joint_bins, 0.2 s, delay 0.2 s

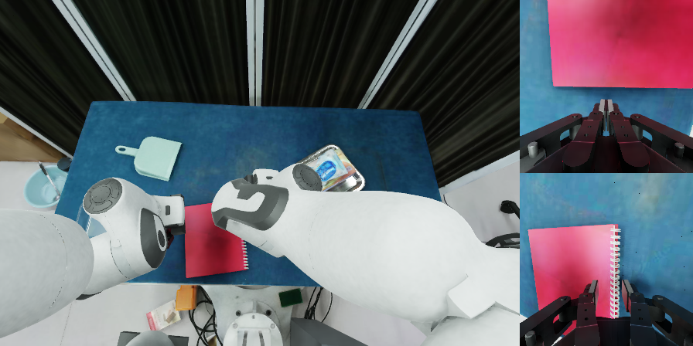R joints 21 17 17 -143 58 161 -76, 365 50 46, -8 38 -92, 19 -90 -39, 30. L joints -4 1 1 -168 -30 169 58, 324 246 49, 2 -10 -99, -98 -22 0, 1. Camera 192 13 832, 38 0 -92, 8 -100 3

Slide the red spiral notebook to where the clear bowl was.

128 130 129 129 130 129 127 89 126 133 127 130 118 131 134 1
